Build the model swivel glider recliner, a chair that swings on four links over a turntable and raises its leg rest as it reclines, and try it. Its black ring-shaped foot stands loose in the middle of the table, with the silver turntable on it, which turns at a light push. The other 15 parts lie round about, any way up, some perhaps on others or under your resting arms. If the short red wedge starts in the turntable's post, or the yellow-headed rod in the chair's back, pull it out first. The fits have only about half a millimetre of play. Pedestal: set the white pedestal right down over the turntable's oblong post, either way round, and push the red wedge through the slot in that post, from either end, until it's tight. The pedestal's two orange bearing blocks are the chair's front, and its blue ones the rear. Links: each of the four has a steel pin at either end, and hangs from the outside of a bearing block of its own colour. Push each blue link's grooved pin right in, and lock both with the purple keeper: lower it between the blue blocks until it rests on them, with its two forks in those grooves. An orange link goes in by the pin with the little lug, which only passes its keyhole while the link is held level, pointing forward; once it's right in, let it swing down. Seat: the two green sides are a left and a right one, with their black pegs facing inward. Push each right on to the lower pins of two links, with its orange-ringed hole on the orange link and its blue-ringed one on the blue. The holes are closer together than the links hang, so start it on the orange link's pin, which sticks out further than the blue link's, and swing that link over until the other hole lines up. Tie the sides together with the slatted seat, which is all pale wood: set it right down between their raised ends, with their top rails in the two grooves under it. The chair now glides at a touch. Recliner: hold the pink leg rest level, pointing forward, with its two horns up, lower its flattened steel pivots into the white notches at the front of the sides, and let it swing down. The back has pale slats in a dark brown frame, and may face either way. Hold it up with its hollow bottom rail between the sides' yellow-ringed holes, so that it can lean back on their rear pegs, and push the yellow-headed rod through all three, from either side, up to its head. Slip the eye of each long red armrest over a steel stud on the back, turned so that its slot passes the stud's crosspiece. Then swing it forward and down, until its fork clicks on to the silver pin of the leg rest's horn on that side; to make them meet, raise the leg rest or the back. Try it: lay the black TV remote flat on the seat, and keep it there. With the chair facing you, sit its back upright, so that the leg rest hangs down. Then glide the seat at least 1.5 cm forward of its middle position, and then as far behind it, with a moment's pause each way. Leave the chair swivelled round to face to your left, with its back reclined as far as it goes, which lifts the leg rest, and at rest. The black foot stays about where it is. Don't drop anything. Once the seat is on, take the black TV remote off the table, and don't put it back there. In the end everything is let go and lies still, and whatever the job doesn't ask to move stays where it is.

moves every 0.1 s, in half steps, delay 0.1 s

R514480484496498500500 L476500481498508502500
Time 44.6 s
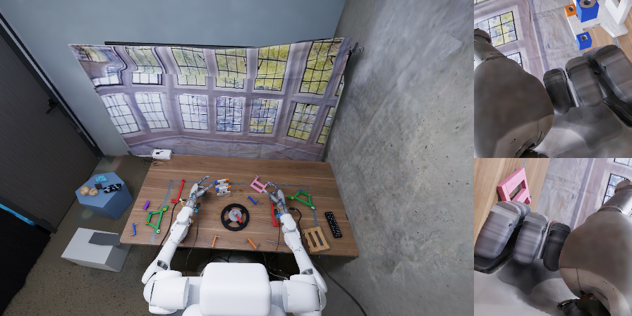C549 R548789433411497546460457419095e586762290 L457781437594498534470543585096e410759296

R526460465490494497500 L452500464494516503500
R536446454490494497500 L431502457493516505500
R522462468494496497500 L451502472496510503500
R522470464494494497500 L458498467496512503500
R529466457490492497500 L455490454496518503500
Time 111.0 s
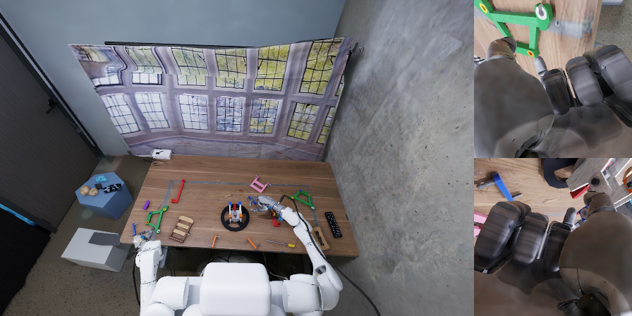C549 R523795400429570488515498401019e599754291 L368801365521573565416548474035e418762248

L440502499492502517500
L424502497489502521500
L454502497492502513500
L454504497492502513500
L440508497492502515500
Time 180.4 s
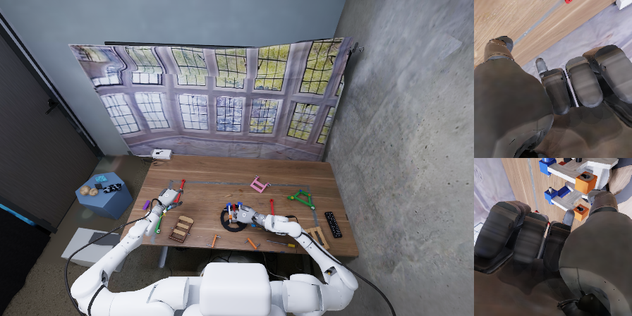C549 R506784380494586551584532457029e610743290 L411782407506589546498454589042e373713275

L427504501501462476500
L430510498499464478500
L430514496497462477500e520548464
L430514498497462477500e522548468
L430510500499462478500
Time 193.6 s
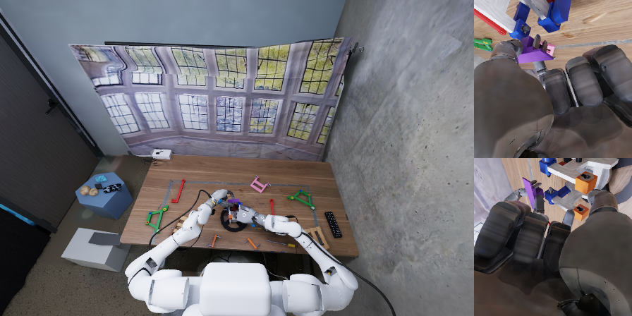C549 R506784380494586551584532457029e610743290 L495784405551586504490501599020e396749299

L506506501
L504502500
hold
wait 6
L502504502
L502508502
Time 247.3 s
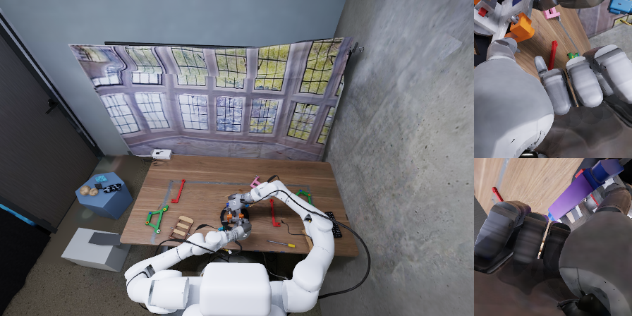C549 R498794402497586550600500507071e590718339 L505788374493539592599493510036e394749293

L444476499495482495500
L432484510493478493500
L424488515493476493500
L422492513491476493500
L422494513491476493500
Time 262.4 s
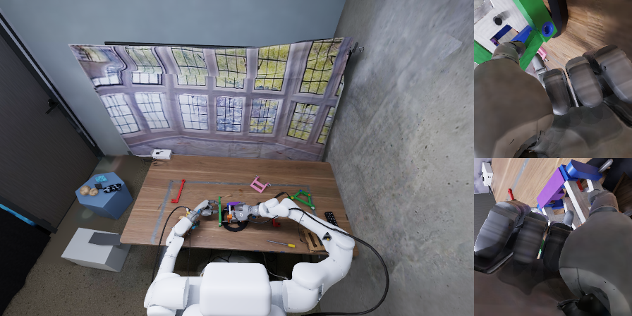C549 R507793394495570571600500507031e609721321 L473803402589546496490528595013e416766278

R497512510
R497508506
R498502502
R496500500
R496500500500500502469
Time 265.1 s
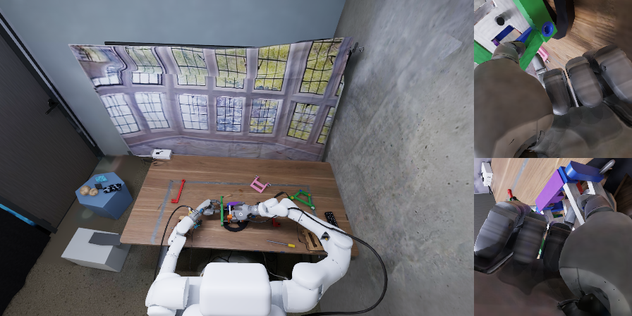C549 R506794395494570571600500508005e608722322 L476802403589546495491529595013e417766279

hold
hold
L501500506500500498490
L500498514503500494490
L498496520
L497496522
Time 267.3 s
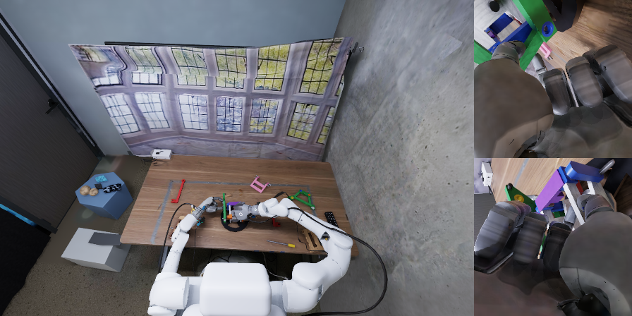C549 R506794395494570571600500508005e608722322 L480801407590544496491527596013e420766284

L507500489504500500490
L508498487506500499490
L507498489
L505502493
hold
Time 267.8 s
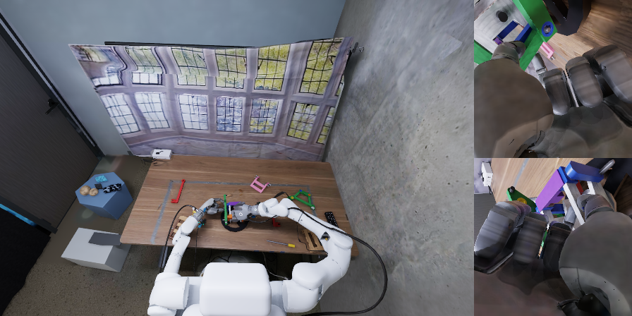C549 R506794395494570571600500508005e608722322 L482801405590544498490524597013e420767281

hold
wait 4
L500500500500500500528
L500500500500500500528
L500500500500500500520
hold
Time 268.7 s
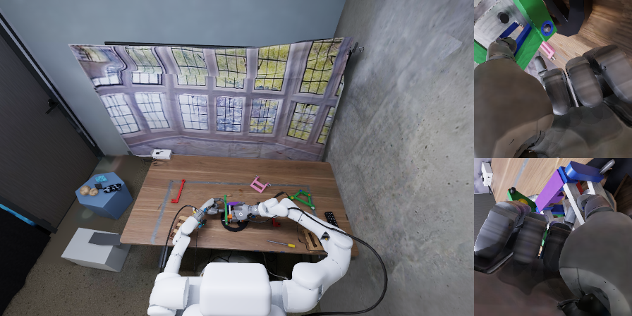C549 R506794395494570571600500508005e608722322 L482801405590544498490524597035e421767281

hold
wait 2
L488494501
L480490502
L476488501
L482494502
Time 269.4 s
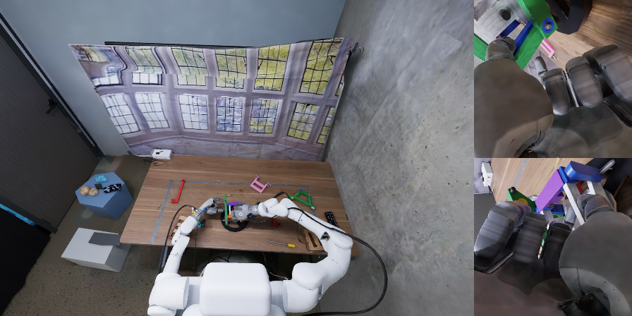C549 R506794395494570571600500508005e608722322 L480800405590544498490524597036e420767281

L484496500
L484496500
L482494502
L482492502
L482492502
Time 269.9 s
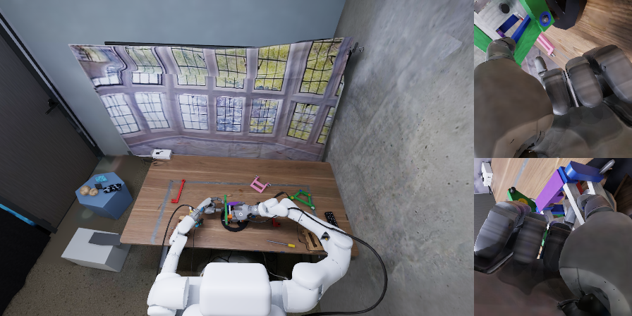C549 R506794395494570571600500508005e608722322 L477799405590544498491524597036e418766280

L486496500
L492498501
L496500500
hold
hold
L496498502
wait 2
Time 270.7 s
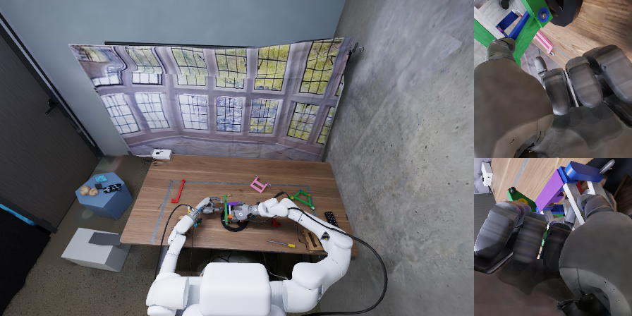C549 R506794395494570571600500508005e608722321 L475798405590544498490524597036e418766280

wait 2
R500500500500500500529
R500500500500500500529
R498500500500500500520
R492494499
R492494499
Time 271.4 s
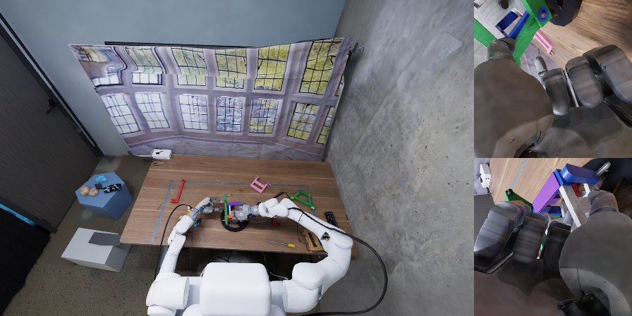C549 R507795396495571571600499507029e608722321 L475798405590544498490524597036e417766280

R494496501
R494496499
R497466488
R501438474
R529436489502506500509
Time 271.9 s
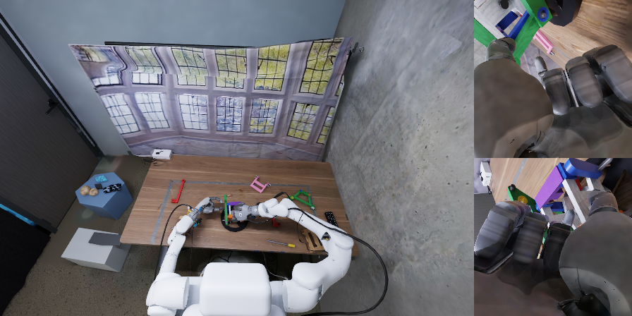C549 R506792393495571570600500507029e609721321 L475798405590544498490524597036e417766280

R555452511504512498509
R554472517504512497505
R552492520504512497500
R557506527504516498500
R571516533502518498500
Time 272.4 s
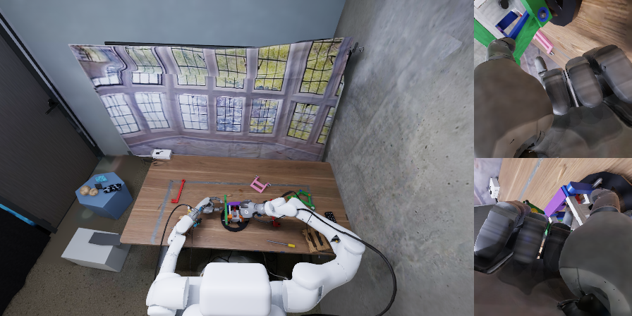C549 R518784396503569572600499497036e615715315 L475798405590544498490524597036e417766280

R550514522502512498500
R550514522502512498500
R557516527502516498500
R573520533502518496500
R552514522502512496500
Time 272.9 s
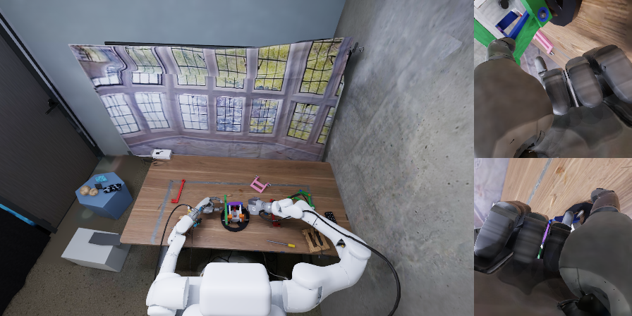C549 R532788402513568572599498484036e618714310 L475798405590544498490524597036e417766280

R550514522502512498500
R557514527502516498500
R575518533502520496500
R552514522502514498500e504510486
R550514520502512498500e502512486
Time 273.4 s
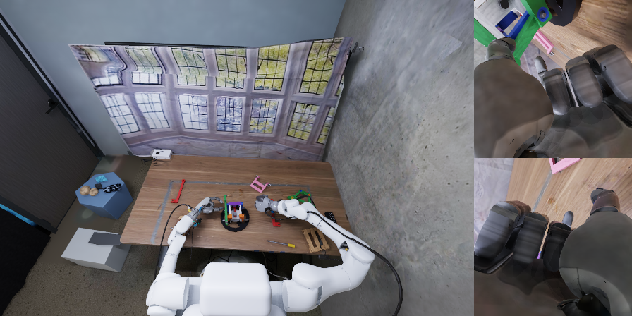C549 R545791408523566572596497473036e619714307 L475798405590544498490524597036e417766280

R559516525502514498500
R573518531502518496500
R552514522500514498500
R550514522500512498500
R559514527502516498500
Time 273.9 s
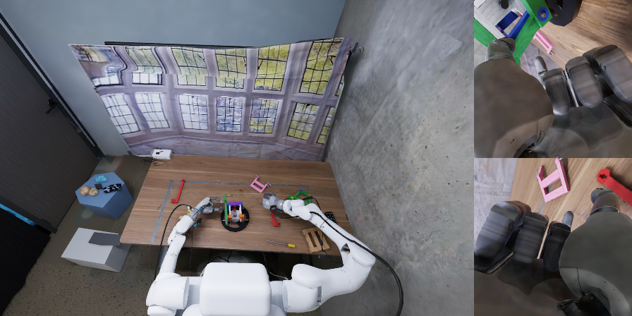C549 R556794413531565570593496463036e620715305 L475798405590544498490524597036e417766280

R571518533504518497500
R550514520502512498500
R552516518500512498500
R559516525502516498500
R573520531502518496500e494520497
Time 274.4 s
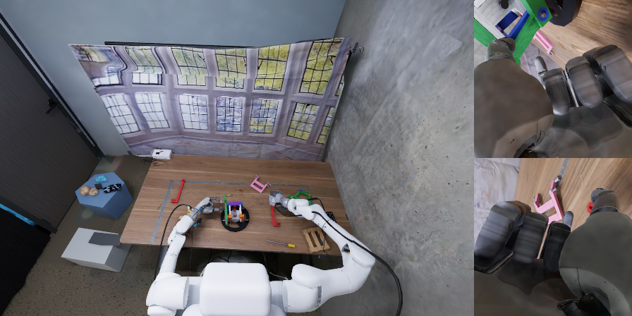C549 R571797421541562567587496450036e620716304 L475798405590544498490524597036e417766280

R546516520500512498500e494518497
R546514520500512498500
R557514525502516498500
R571518531504518498500
R550514520502512498500
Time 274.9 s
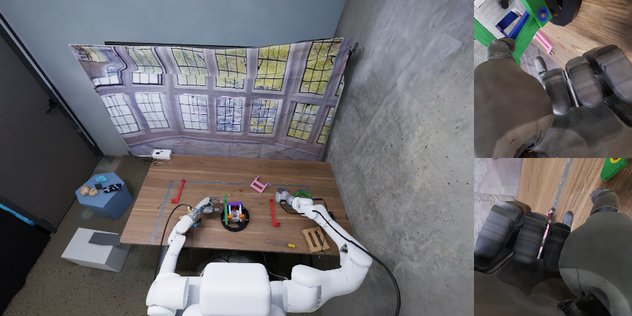C549 R583800426549561562581495441036e619719305 L475798405590544498490524597036e417766280

R548514520500512498500
R555516527502514498500
R571518533502518496500
R548512522502512498500
R538520519502510498500
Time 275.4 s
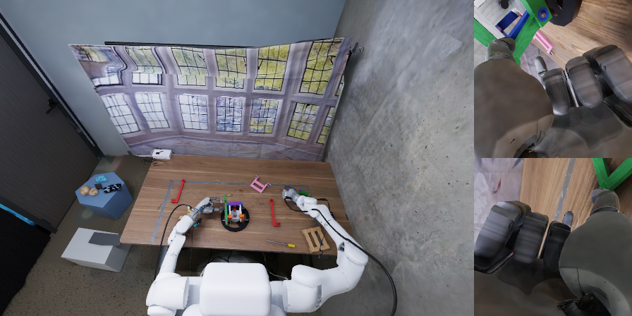C549 R597804432557559557573495432036e616722307 L475798405590544498490524597036e417766280

R536526520502508498500
R536530516500508498500
R531524514500506500500
R525516513500506500500
R517510508
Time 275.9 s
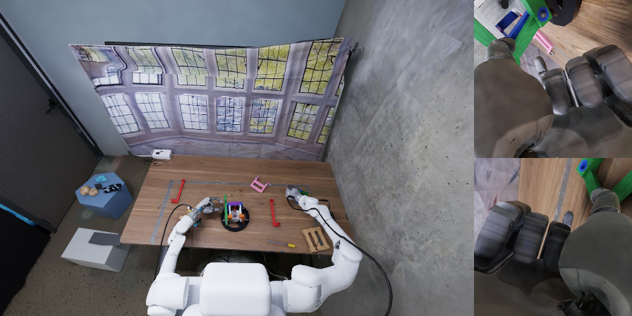C549 R605810436561558554568496427036e613725310 L475798405590544498490524597036e417766280

R509510505
R507512505
R507516505
R507516505
R505514505
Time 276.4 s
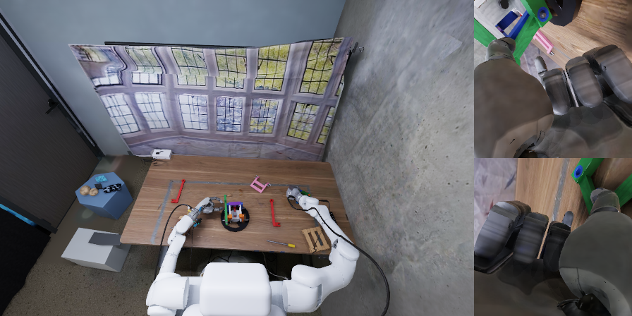C549 R606813437561558553568495427036e612726312 L475798405590544498490524597036e417766280

R505514505
R503508504
R504502502
hold
hold
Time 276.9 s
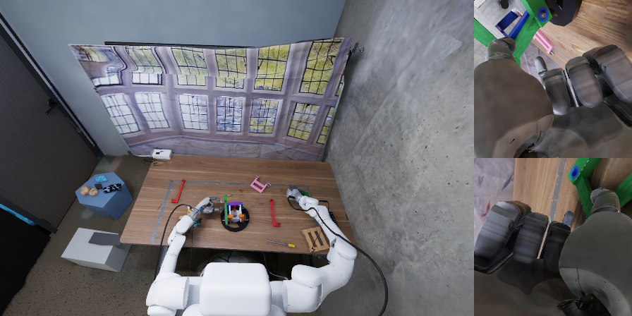C549 R607815438562558553568495427036e611728313 L475798405590544498490524597036e417766280

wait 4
R509508505
R517512512502500498500
R517510510
R513510508
R511508509
R511508509
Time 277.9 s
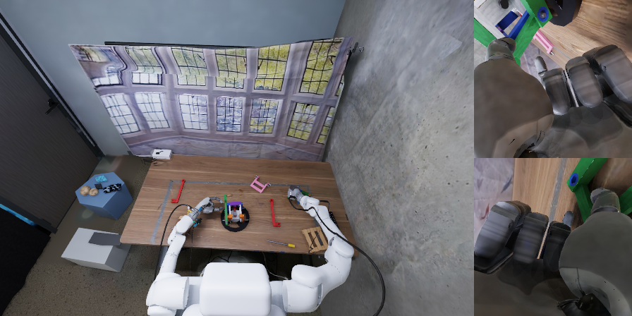C549 R610817440562557554568496427037e608729315 L475798405590544498490524597036e417766280

R511508509
R509506505
R509506505
R509506507
R505504505
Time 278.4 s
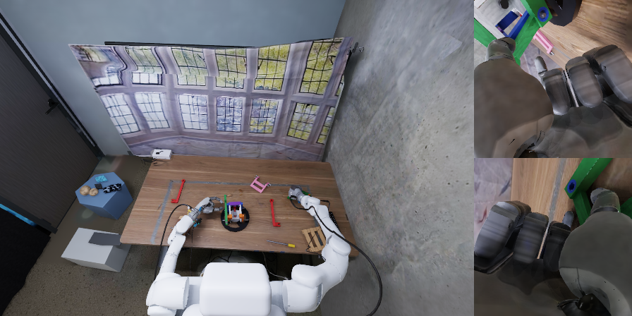C549 R612819442562557554568496427037e607729317 L475798405590544498490524597036e417766280

hold
R500500500500500498462
R500500500500500498462
R500500500500500500490
R500500500500500500490
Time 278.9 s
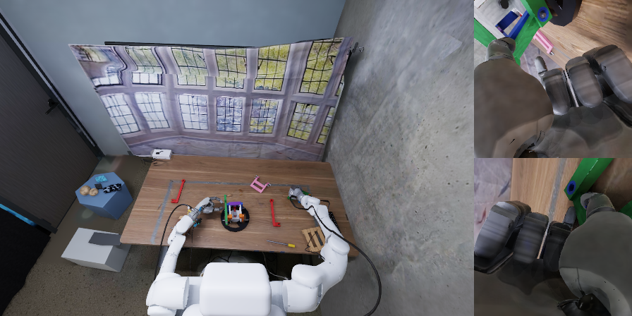C549 R612819442562557554568495427013e607729317 L475798405590544498490524597036e417766280

R500498500500500500490
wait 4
R502486500
R502472500
R500444502
R500424504
R497444506
R497474506
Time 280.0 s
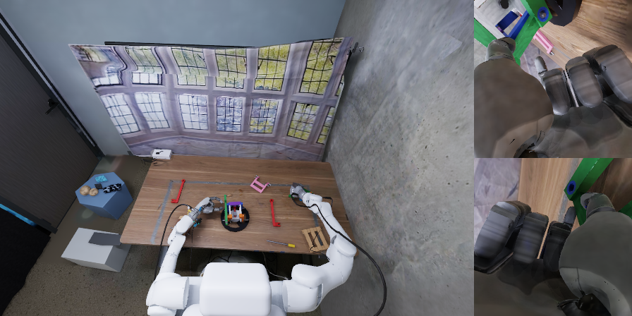C549 R613808442563557554567495426013e610725315 L475798405590544498490524597036e417766280

R496498502
hold
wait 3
R473468489492508513490
R445436475485514526490
R430408480487514529490
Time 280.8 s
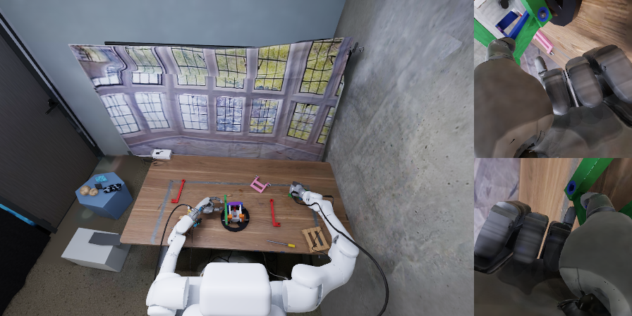C549 R609806439561564548565495424013e612723315 L475798405590544498490524597036e417766280

R434406482487516529490
R434424478485516528490
R436436478485516528490
R438452479487518529490
R440466477487518529490
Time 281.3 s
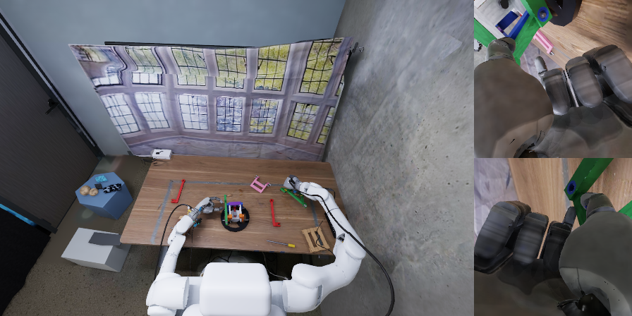C549 R591789432546584528553499415013e615718314 L475798405590544498490524597036e417766280

R465482486492510517490
R466490484490510517490
R449490476485516524490
R459492485490510517490
R457496485490510517490
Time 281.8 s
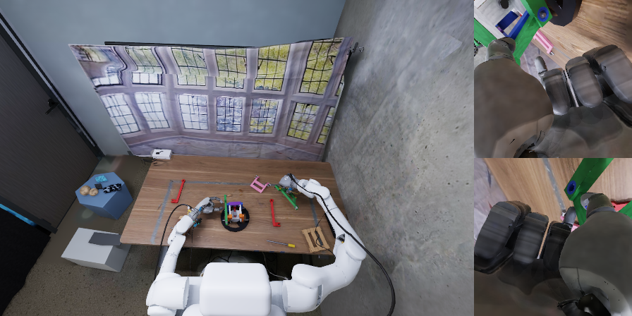C549 R580785427531594513542499409013e615718313 L475798405590544498490524597036e417766280

R446496477485516526490
R433496472484518530490
R433500470484518530490
R433504468482518530490
R435508468482518530490
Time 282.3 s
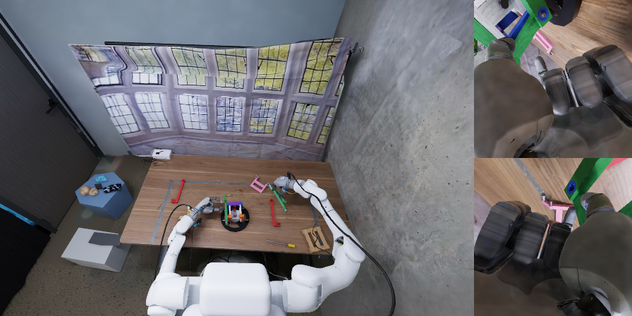C549 R565784421508600498529495404013e614721312 L475798405590544498490524597036e417766280

R433512470482516530490
R431516468482516530490
R433524468482516530490
R435532470483516528490
R458528479488512519490
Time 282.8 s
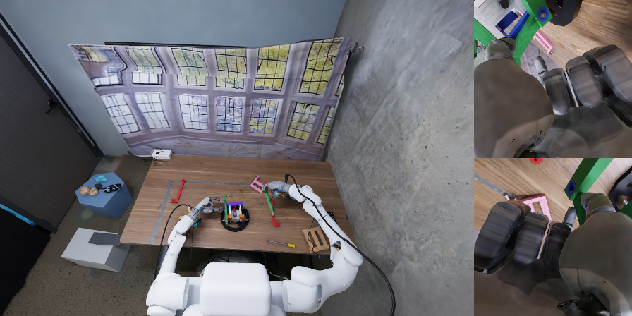C549 R547788414477596482516485402013e613727309 L475798405590544498490524597036e417766280

R460532479490510517490
R456540481487512521490
R454544476487512521490
R456548477488512519490e482540484
R458548479488510517490
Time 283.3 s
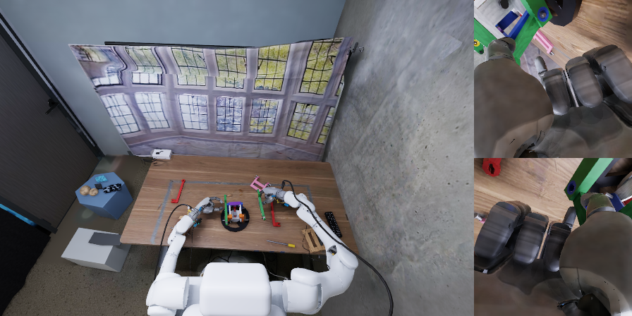C549 R538795410462589477510479403013e611733307 L475798405590544498490524597036e417766280

R458542481490508517490
R469534486492508513490
R483522490495506507490
R481514492498504504490
R478508495498502504490
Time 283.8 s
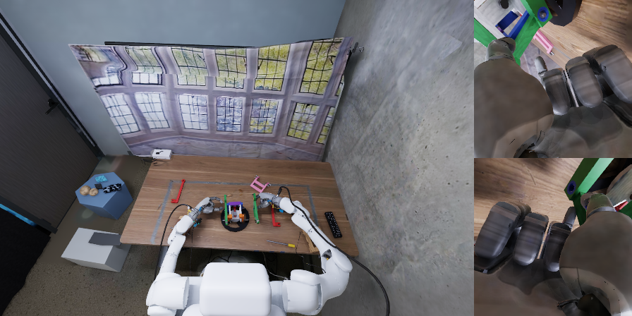C549 R531803406451583475505474404013e607740304 L475798405590544498490524597036e417766280

R475506493
R481506494
R484506496498502502490
R480506496
R480506496
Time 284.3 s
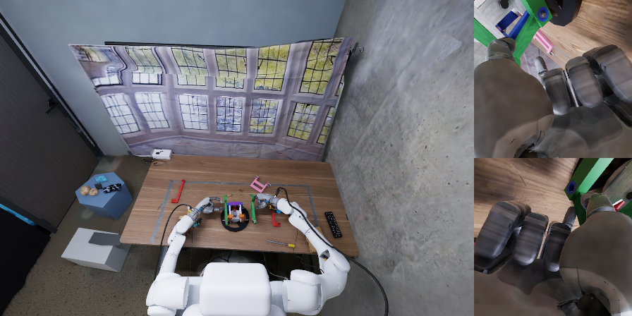C549 R526804406449582474505473404013e606741304 L475798405590544498490524597036e417766280

R483506494500500502490
R489504495
R495504495
hold
hold
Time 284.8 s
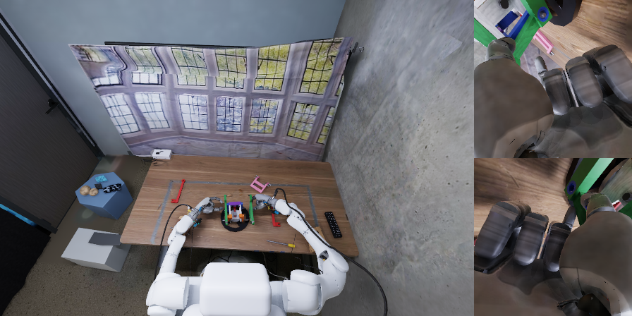C549 R524805405448581474505473404013e605742305 L475798405590544498490524597036e418766280

hold
R492502499498498502490 L512506497500502500500
R490502501496496502490 L520512498498504500500
R492502501 L520512498
R496498503 L518510498
L518508498
L518508498
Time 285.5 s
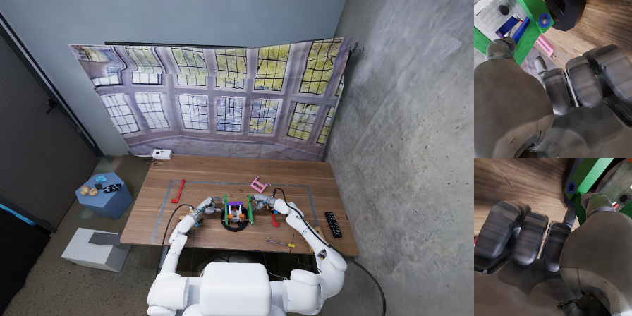C549 R522806405448581471507471405013e604743306 L478799405590544496492524597036e418766281

R502496502 L518508498
L512508499
L512506499
L514506500
L512504499
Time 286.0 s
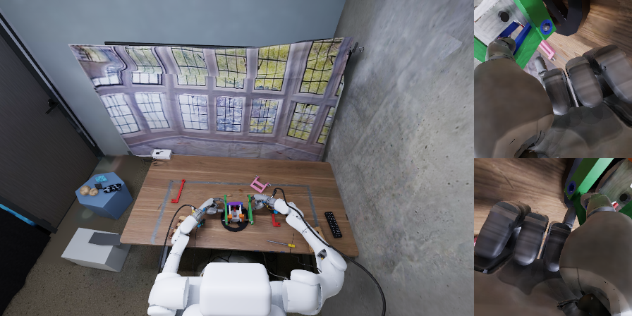C549 R522805405448581472507471405013e604743306 L481801405590544496492524597036e420767282

L506504499
L502502498500502500462
L502502498500502500462
L502502500500500500489
L502502500500500500489
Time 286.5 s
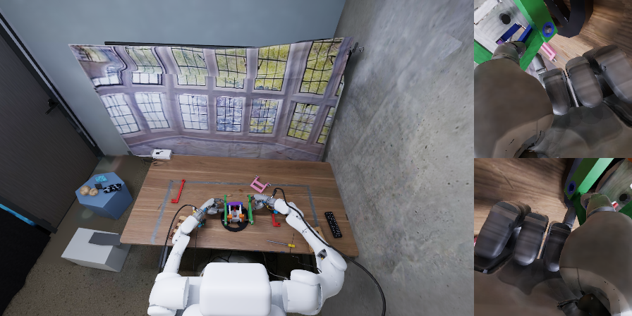C549 R522805405448581471507471405013e604742306 L482801405590544496492524597013e420767282

L502502498500500500489
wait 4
R498500502
R494498501500498498490
R492498501
R492500499
R492502497
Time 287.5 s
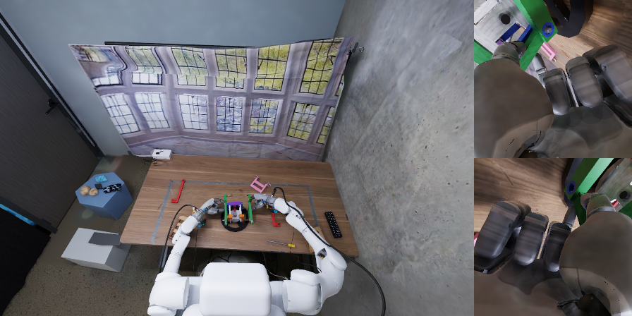C549 R522805405449581471508471405013e604742307 L482801405590544496492524597013e420767282

R492504497
R486504498
R482502498
R482500498
R490500499
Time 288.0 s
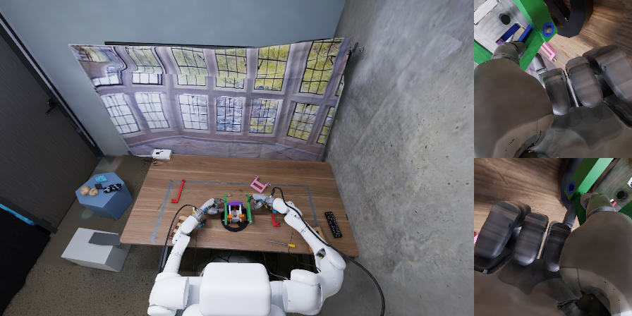C549 R520805405449581471508471405013e603743307 L482801405590544496492524597013e420767282

R494502499
R496502500
R496502500
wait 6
R501500506
R502498514498500502490
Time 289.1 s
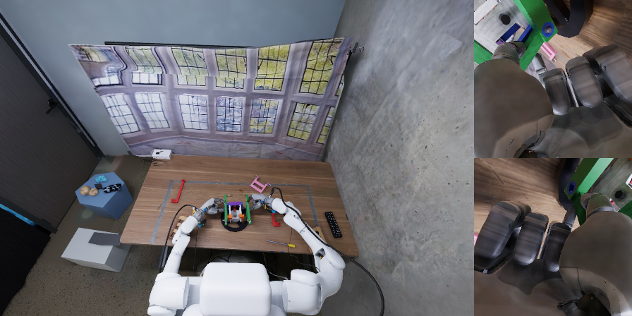C549 R519805405449581471508471405013e602743307 L482801404590544496492524597013e420767282

R502498520
R501496522500502504490
R498496514
R497498508
R496498503
